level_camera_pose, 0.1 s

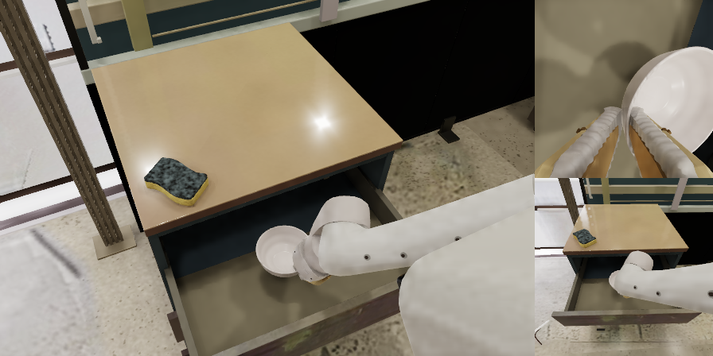R 66 831 485, -23 92 30, -55 -38 74, 4. Camera 939, 0 74 67, 100 0 0
R517708371477592530445462574004

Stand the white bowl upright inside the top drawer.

R517712371477593530444462574000
